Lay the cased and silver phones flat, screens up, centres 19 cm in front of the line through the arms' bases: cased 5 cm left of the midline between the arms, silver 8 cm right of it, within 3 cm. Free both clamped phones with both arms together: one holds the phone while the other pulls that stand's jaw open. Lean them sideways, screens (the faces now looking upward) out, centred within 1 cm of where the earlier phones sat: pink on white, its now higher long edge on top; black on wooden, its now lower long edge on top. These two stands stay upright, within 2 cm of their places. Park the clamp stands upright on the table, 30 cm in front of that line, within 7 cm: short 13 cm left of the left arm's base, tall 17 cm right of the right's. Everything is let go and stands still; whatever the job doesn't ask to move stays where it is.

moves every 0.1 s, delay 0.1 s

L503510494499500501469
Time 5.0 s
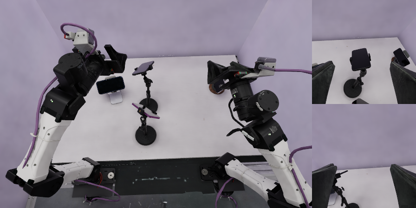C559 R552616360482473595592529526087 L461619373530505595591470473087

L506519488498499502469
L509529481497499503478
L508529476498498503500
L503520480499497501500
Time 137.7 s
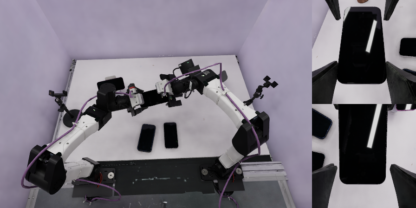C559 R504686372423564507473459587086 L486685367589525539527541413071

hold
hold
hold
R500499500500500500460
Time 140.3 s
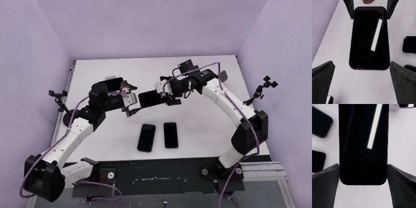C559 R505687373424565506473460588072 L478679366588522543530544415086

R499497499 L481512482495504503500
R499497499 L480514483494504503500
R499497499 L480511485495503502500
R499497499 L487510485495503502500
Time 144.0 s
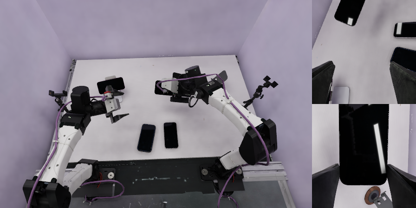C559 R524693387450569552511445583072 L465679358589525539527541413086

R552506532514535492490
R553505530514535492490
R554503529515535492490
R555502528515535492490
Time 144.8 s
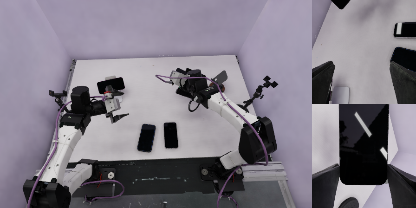C559 R544696400489559580539428557072 L465679358589525539527541413086

R557511519513537492490
R557508517514537492490
R558507514515537492490
R559508510514537491490
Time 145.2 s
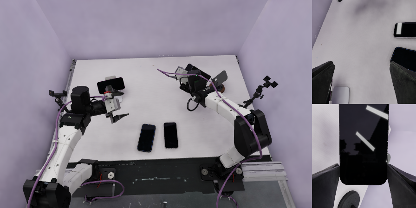C559 R555700407512551585548422540072 L465679358589525539527541413086

R561511506514537491490
R561513502514536491490
R549510498511530493490
R545512496509523494490
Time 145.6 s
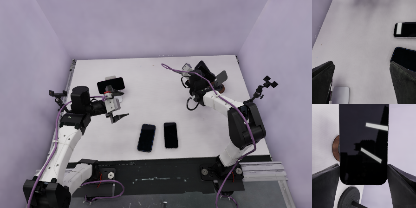C559 R567703411535541584551416520072 L465679358589525539527541413086

R539511495507518495490
R537514495506515496490
R536516495503514495490
R530515494501512495490
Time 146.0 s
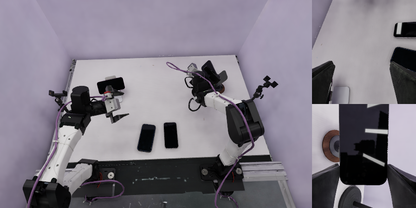C559 R574705412543536583552415510072 L465679358589525539527541413086

R526513494501510495490
R523512493500509495490
R523513494500509495490
R523515494499508495490
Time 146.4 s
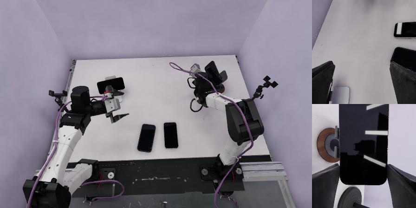C559 R578707412545535582552415507072 L465679358589525539527541413086

R522516494499508495490
R522517493499507496490
R519514494499507496490
R516511494499507496490
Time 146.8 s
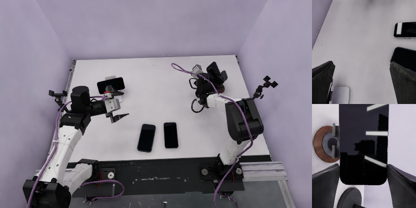C559 R580709412546534582552415507072 L465679358589525539527541413086

R514509494499507496490
R513509494499507496490
R513510493499507496490
R513510493498507496490
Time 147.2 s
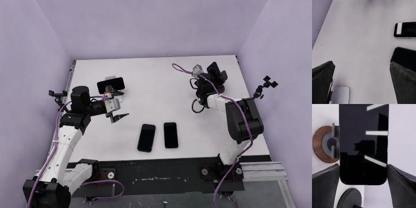C559 R581709413546534582552415506072 L465679358589525539527541413086

R513509492498507496490
R513505493499507497490
R510500494500506497490
R506497497501504498490
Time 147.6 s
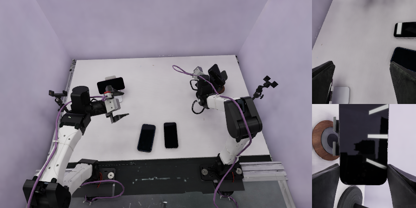C559 R583712412549535580550414507072 L465679358589525539527541413086

R502497498
hold
hold
R498501500
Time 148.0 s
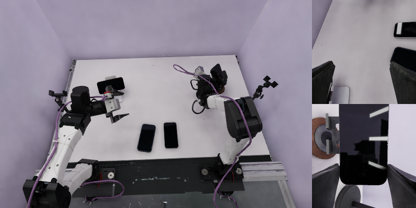C559 R585711411553533578549413504072 L465679358589525539527541413086

R498501500
hold
R503505501
R508508502
R510512503
R511514504
R507511505
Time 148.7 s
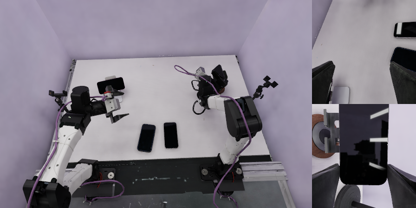C559 R587712411554533578548412503072 L465679358589525539527541413086

R500509505501497502490
R496507506502496502490
R494508506502496502490
R495508505501497502490
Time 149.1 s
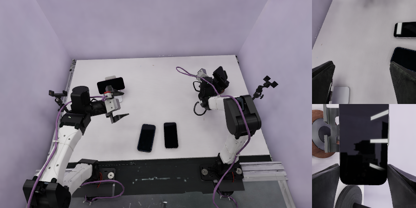C559 R589716411555533577548412503072 L465679358589525539527541413086

R494509505500497502490
R493508505501497502490
R493507504500497502490
R495507503500497502490
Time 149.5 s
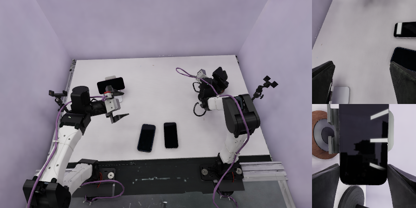C559 R589718411555532577548412503072 L465679358589525539527541413086

R495505503
R495505503
R495505503
R495505503
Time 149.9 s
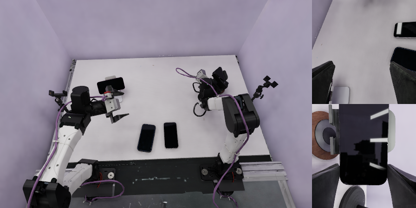C559 R589718411554532577548412503072 L465679358589525539527541413086

R496504502
R497502502
R497501501
R498499501
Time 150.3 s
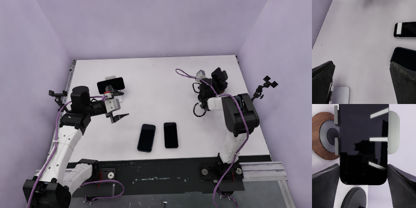C559 R588719412553534578549413505072 L465679358589525539527541413086

hold
hold
R499499500501500500516
R499499500501500500516
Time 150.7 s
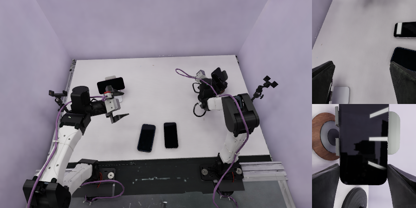C559 R588719412552534578549413505072 L465679358589525539527541413086

R499499500501500500515
hold
R500503498
R501504497497500499500
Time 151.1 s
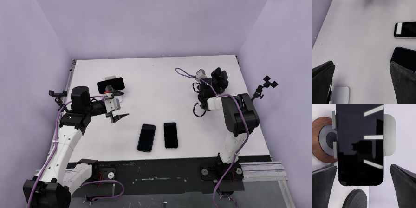C559 R588718413552532579550413502086 L465679358589525539527541413086

R501504497497501499500
R501504497
R501504497
R498501493
R495499489
R489495482
R487490476
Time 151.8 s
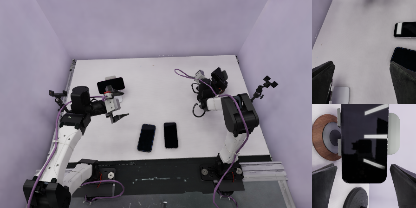C559 R587719412552533579549413504086 L465679358589525539527541413086

R491486480
R492485482
R494487484
R494490483
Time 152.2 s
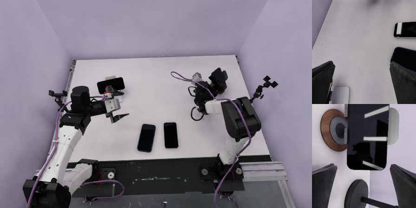C559 R582718406551534579549413505086 L465679358589525539527541413086

R494489484
R497489488
R498490490501502500500
R498491492
